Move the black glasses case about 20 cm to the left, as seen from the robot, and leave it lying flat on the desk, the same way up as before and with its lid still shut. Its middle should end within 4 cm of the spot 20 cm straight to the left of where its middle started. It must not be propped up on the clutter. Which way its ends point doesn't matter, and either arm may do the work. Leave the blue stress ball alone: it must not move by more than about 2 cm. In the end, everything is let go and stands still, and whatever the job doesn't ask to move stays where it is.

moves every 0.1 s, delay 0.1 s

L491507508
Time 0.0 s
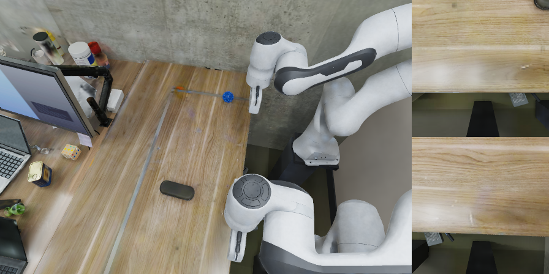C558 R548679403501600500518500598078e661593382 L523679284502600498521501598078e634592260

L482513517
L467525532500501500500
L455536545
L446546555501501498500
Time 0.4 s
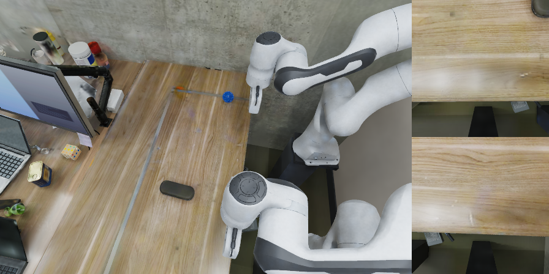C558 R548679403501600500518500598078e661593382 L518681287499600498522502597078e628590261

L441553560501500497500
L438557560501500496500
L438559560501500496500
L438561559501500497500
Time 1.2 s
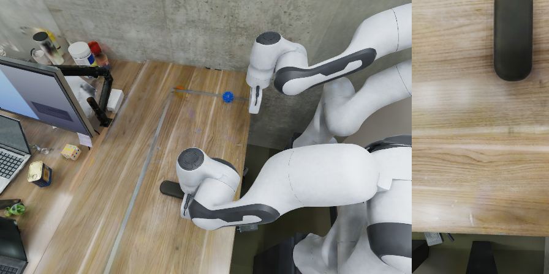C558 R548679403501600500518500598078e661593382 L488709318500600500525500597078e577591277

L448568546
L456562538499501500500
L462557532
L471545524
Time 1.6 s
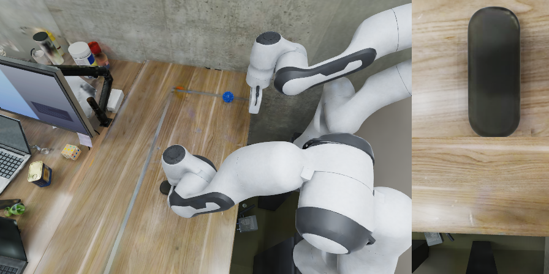C558 R548679403501600500518500598078e661593382 L476726330501600501527499596078e557602285

L477535517
L483523510
L488514506
L492508503
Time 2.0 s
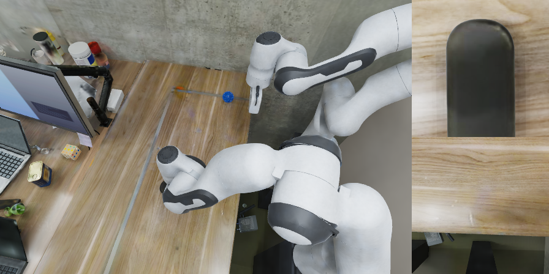C558 R548679403501600500518500598078e661593382 L471735335502600501527499596078e549610289

L494506502
L496505502
L497506502
L498505501
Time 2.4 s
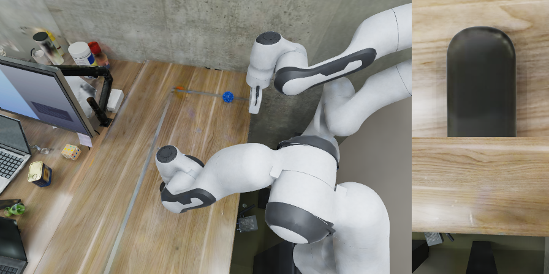C558 R548679403501600500518500598078e661593382 L469735335501600500527500596078e548611289

L499504501
hold
hold
hold
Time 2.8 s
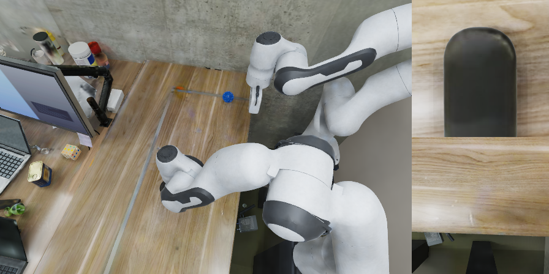C558 R548679403501600500518500598078e661593382 L469737335500600499527501596078e547612290

L500498499
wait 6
L499505500
L498511500
L497522501
L496531501
L496529502
L496529502
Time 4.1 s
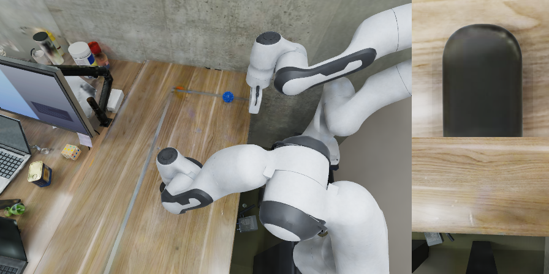C558 R548679403501600500518500598078e661593382 L469741335500600499527501596078e546614291

L496525503
L495522503
L496516503
L496515503
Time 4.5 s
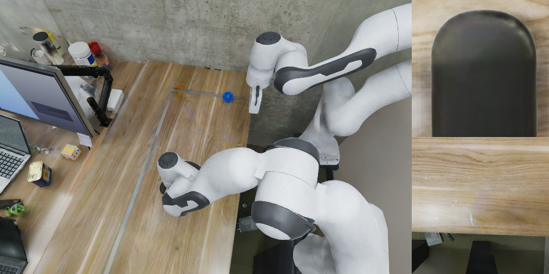C558 R548679403501600500518500598078e661593382 L469748335501600500527500596078e543618292

L496513503
L496514503
L497514503
L497514503
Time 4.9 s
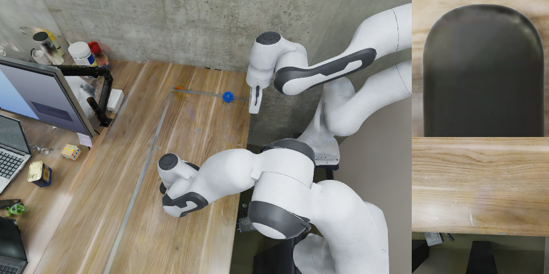C558 R548679403501600500518500598078e661593382 L468750335500600500527500596078e541620293

L497514502
L497511502
L497508502
L497506502
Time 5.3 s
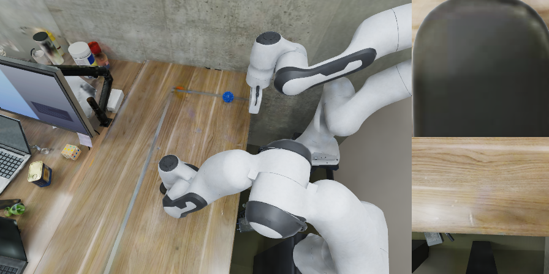C558 R548679403501600500518500598078e661593382 L468753335501600500527500596078e540621293

L497505502
L498504502
L499503502
L499502501
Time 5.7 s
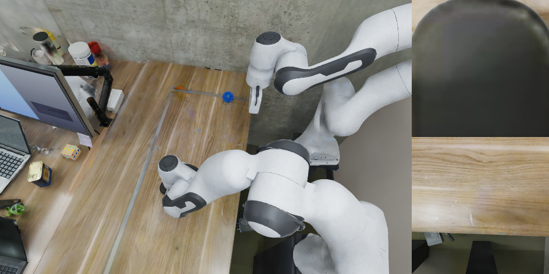C558 R548679403501600500518500598078e661593382 L468754335500600499527500596078e540622294

hold
hold
hold
hold
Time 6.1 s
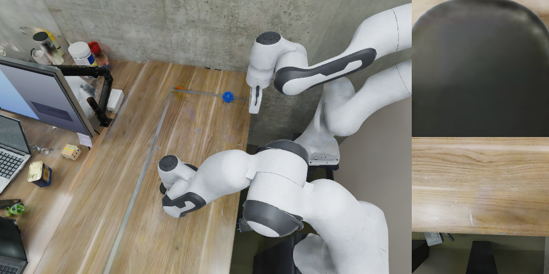C558 R548679403501600500518500598078e661593382 L467755336500600499527501596078e540623294

hold
L501499500500500500495
L501499500500500500495
L501499500500500500491
L501499500500500500491
L501499500500499500491
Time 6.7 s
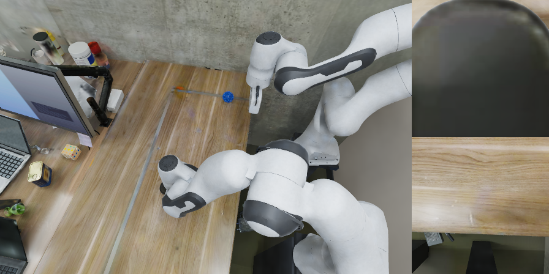C558 R548679403501600500518500598078e661593382 L467755336500600499527501596067e540623294

L501499500500499500491
L501499500500500500495
L501499500500500500495
L501493499500500500495
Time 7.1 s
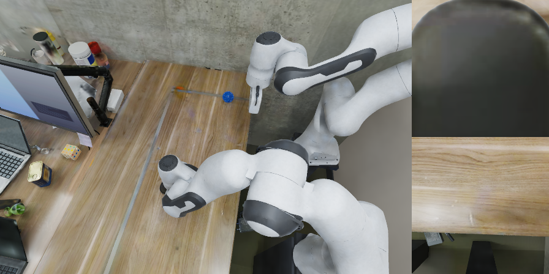C558 R548679403501600500518500598078e661593382 L467755336500600499526501597065e540623294

L501487498500500500506
L499475492
L499465486
L501467483
L504474482
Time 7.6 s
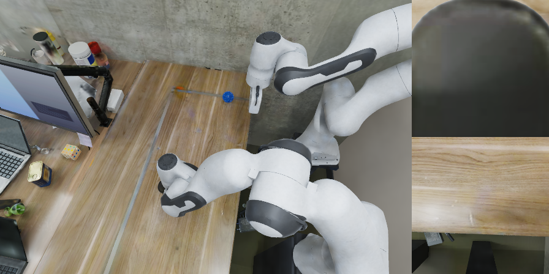C558 R548679403501600500518500598078e661593382 L465750335498600500526501597065e541621293

L506482482500501497500
L507488483500502496500
L507491485500502496500
L507492489500502496500
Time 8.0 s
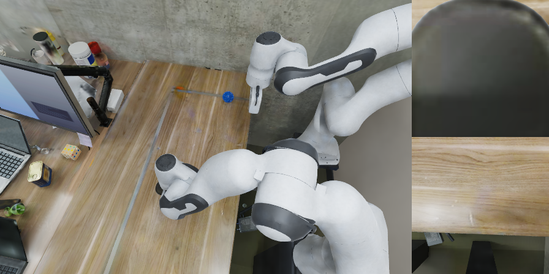C558 R548679403501600500518500598078e661593382 L464746332497600500524501597065e542617291

L507492492500502497500
L508492495500502497500
L508493495500502497500
L507493495500502497500
L507493495500502497500
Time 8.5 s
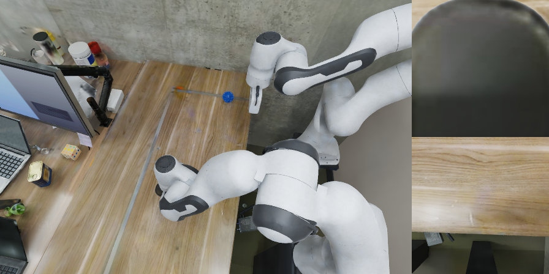C558 R548679403501600500518500598078e661593382 L465746331497600499524501597065e543617290

L506494496500502497500
L505495497
L503497499
L502499501
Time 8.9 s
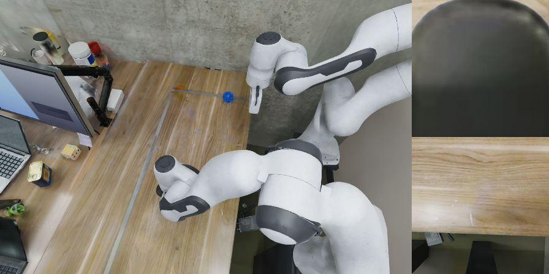C558 R548679403501600500518500598078e661593382 L466744329499600498526502596065e544615290

L501501502
L500502502
L499502501
L499502501
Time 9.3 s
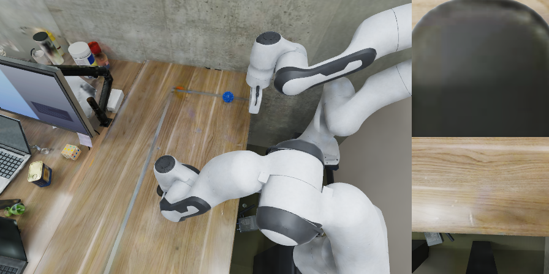C558 R548679403501600500518500598078e661593382 L467743329500600499526501596065e544615289

L498502501
L498502501
L498502501
L498502501
L498502501
L496500487
L493499473
L490498459
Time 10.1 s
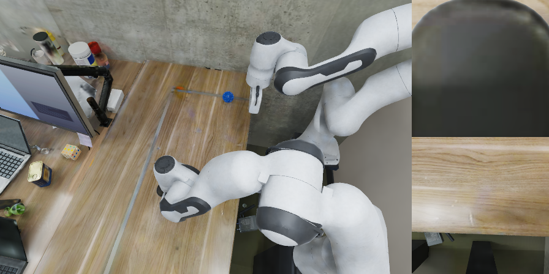C558 R548679403501600500518500598078e661593382 L466743328500600499526500596065e544615288

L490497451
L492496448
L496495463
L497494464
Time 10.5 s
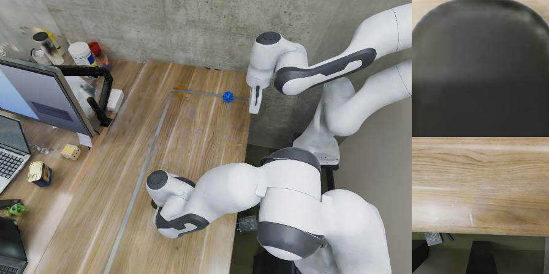C558 R548679403501600500518500598078e661593382 L462744314501600499526500597065e542615283

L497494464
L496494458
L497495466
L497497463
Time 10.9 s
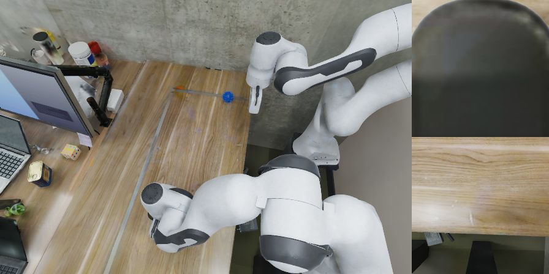C558 R548679403501600500518500598078e661593382 L460744304502600500526500597059e541614278

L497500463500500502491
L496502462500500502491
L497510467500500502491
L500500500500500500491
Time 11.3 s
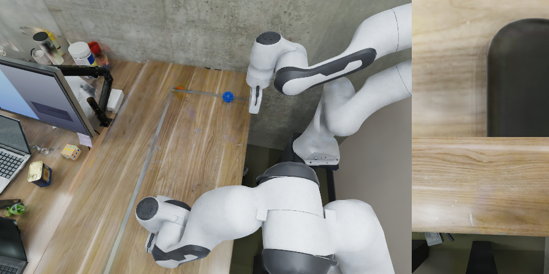C558 R548679403501600500518500598078e661593382 L458744292502600500526500597044e541614274

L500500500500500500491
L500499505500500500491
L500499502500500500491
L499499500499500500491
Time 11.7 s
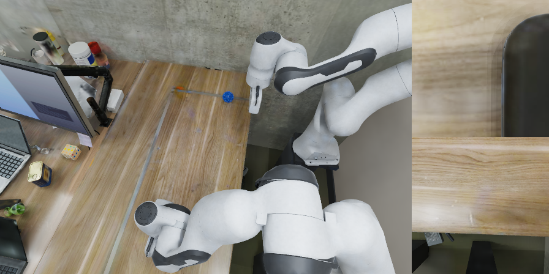C558 R548679403501600500518500598078e661593382 L458744291503600500526499597020e541614273

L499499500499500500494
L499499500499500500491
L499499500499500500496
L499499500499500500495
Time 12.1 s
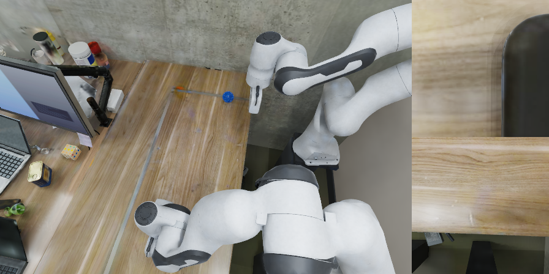C558 R548679403501600500518500598078e661593382 L458744291503600500525499597005e541614273

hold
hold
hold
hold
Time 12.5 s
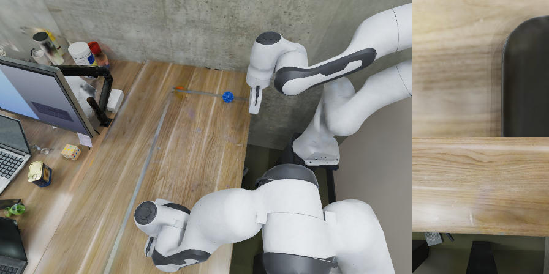C558 R548679403501600500518500598078e661593382 L458744291503600500526500597000e541614273

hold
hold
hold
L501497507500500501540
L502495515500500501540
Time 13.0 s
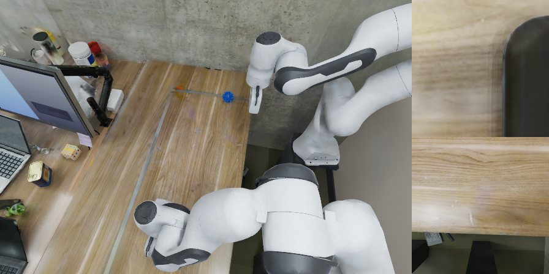C558 R548679403501600500518500598078e661593382 L458744291503600499526500597007e541614274

L503494521500500502540
L504494524500499502540
L504494522500499502530
L503495517500498502512
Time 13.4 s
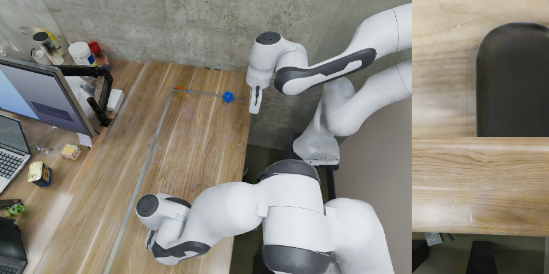C558 R548679403501600500518500598078e661593382 L458743297502600499527500596072e541614276

L503496512
L502497506
L502498505
L502499506
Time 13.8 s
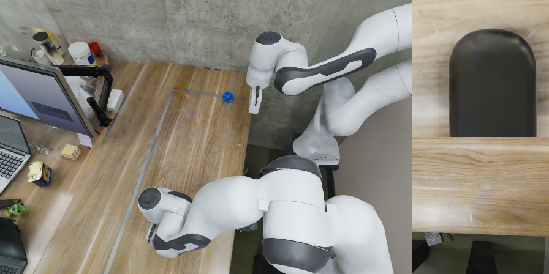C558 R548679403501600500518500598078e661593382 L459742301501600499527500596078e542613278

L502499508
L502499510
L502499508
L501499505
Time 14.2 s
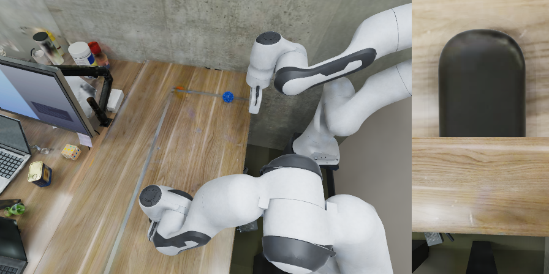C558 R548679403501600500518500598078e661593382 L459742303501600499527500596078e542613279

hold
hold
hold
hold
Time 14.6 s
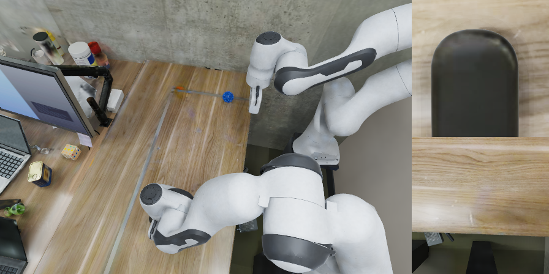C558 R548679403501600500518500598078e661593382 L460742304501600499526500597078e542613279

L500506498
L501512496
L501519496
L501524497
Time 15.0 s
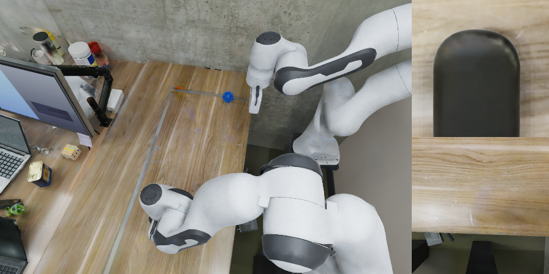C558 R548679403501600500518500598078e661593382 L460742304501600499525500597078e542614279

L501526498
L500522499
L499519499
L497516500
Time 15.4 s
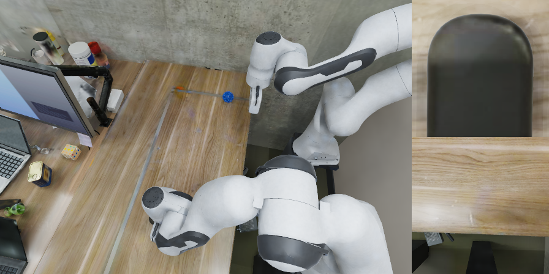C558 R548679403501600500518500598078e661593382 L461747303502600499525500597078e540616279

L497516500
L496515500
L496516500
L495517500
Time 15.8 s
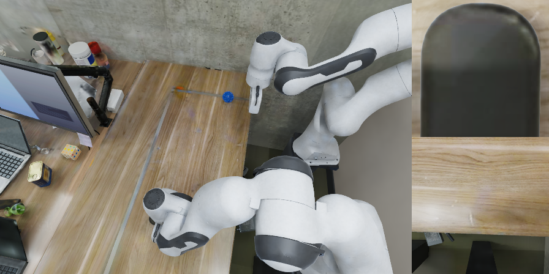C558 R548679403501600500518500598078e661593382 L461750303502600500525500597078e539617280

L495514501
L495512501
L494509501
L494508501
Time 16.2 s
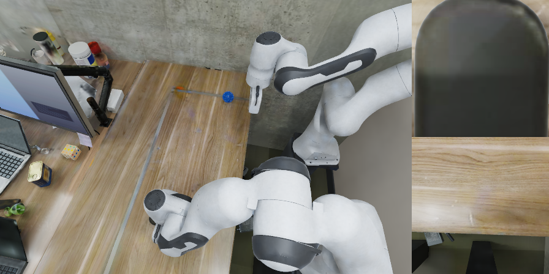C558 R548679403501600500518500598078e661593382 L461752303502600500524500597078e538618280

L495507501
L495508501
L496508500
L497506500
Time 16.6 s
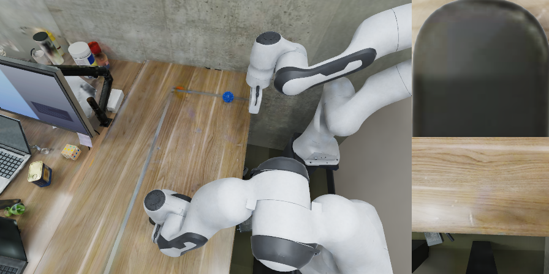C558 R548679403501600500518500598078e661593382 L460753303501600500525500597078e538619280

L498503500
hold
hold
L500498500
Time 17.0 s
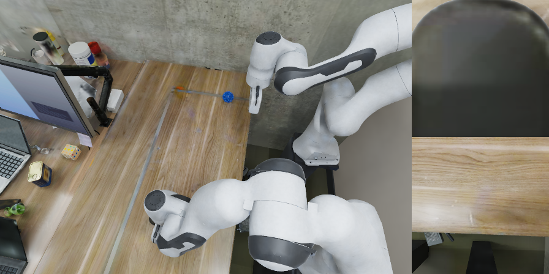C558 R548679403501600500518500598078e661593382 L460754303500600499526500597078e537620280

L501498500
L502499500
L502499500
L502499500
L502499500
L502499500
L502499500
L502499500500500500495
L502499500500500500495
L502499499500500500491
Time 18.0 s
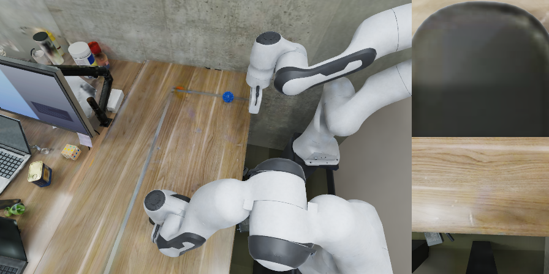C558 R548679403501600500518500598078e661593382 L459754303500600499525501597072e537620280

L502499499500500500491
L501499499500500500491
L501498499500500500491
L501498499500500500495
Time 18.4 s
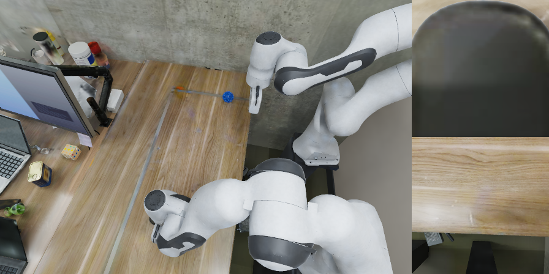C558 R548679403501600500518500598078e661593382 L460754303500600499525501597065e537620280

L501498499500500500495
L501492499500500500495
L500487499500500500506
L499476495
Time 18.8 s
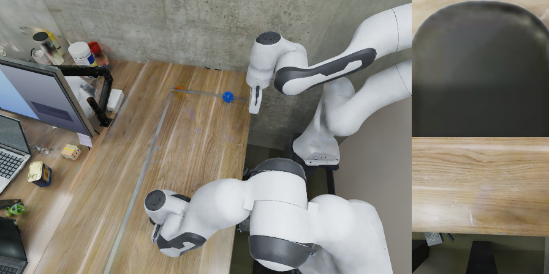C558 R548679403501600500518500598078e661593382 L460754303500600499525501597065e537620280

L499468491
L500469486
L501473482
L502483485
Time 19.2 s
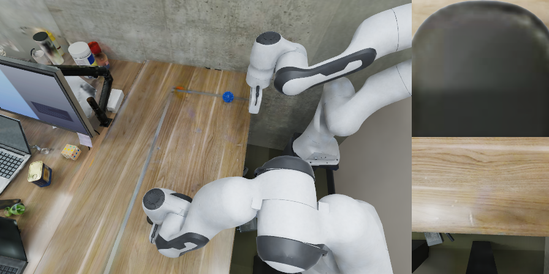C558 R548679403501600500518500598078e661593382 L458746301498600499524501597065e540616279

L503492490500502497500
L503497495500503497500
L503500498500503497500
L502499498500503497500
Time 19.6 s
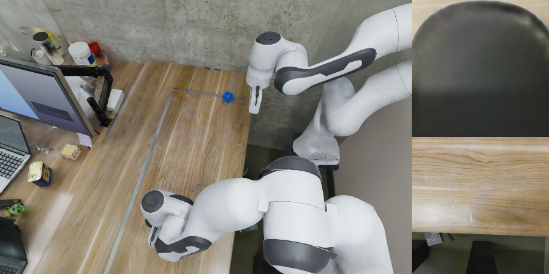C558 R548679403501600500518500598078e661593382 L459743299498600499523502597065e542613277

L501499498500503498500
L500498499
L499498499
L499498499
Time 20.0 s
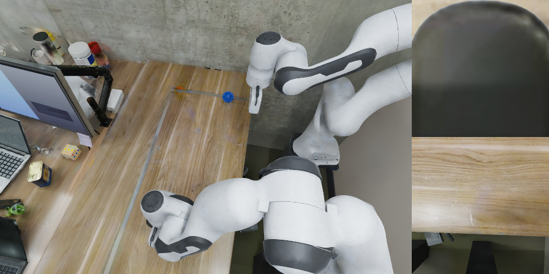C558 R548679403501600500518500598078e661593382 L459744298499600498526502597065e542613277

L498499500
L498500501
L499501502
L499501502
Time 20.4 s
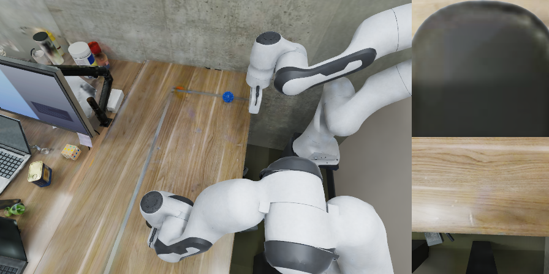C558 R548679403501600500518500598078e661593382 L459743298500600498526502596065e542613277

L499501502
L499501501
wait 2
L498499490
L496496480
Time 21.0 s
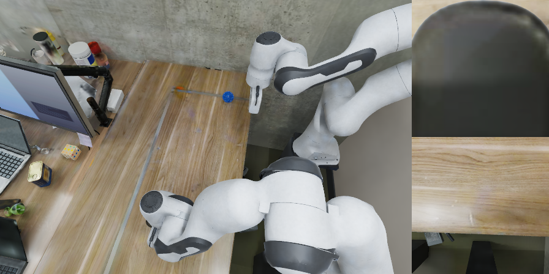C558 R548679403501600500518500598078e661593382 L459743298500600499526501596065e542613277

L495503471
L495508467
L497510473
L499517484
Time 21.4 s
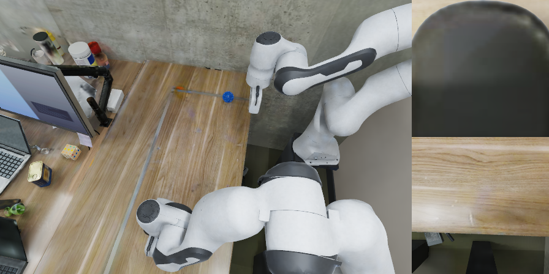C558 R548679403501600500518500598078e661593382 L458743290500600499526501597065e542613274

L499521495
L499523501
L497521502
L495518502
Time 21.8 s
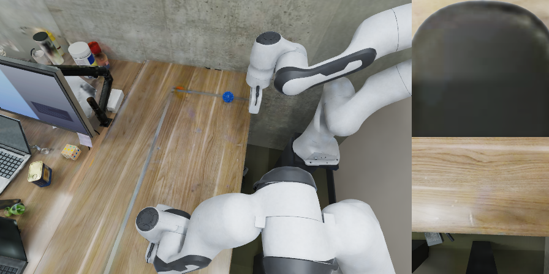C558 R548679403501600500518500598078e661593382 L459747286502600499525501597065e540615272

L494516502
L494515502
L494513502
L494513502
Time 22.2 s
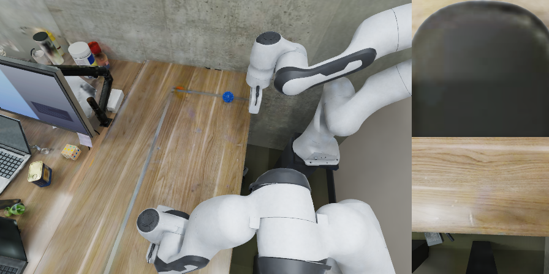C558 R548679403501600500518500598078e661593382 L459751286502600499525501597065e538617272

L495514501
L495511501
L495509501
L495507501
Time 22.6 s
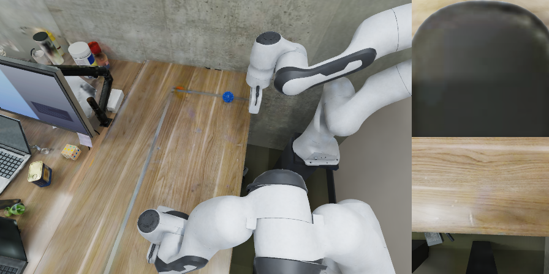C558 R548679403501600500518500598078e661593382 L459753287503600499525500597065e537619272

L495505501500500503500
L495505501500500503500
L496505501
L498504500
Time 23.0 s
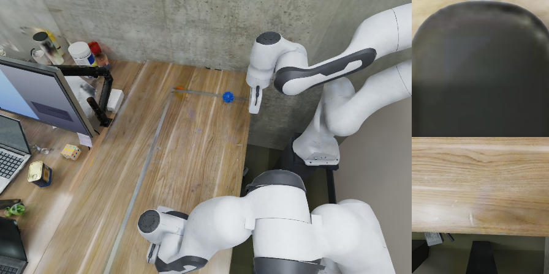C558 R548679403501600500518500598078e661593382 L458753287501600499525500597065e537619272

L499502500
hold
hold
hold
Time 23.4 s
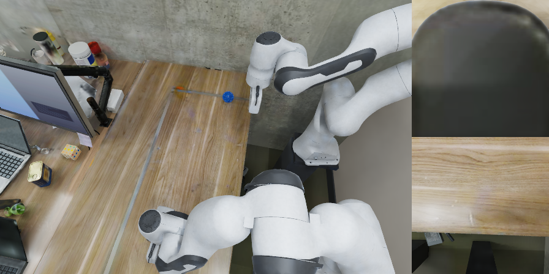C558 R548679403501600500518500598078e661593382 L457754287500600499526501597065e536620273

hold
hold
L500501500500500500514
L500501500500500500513
L500500500500500500510
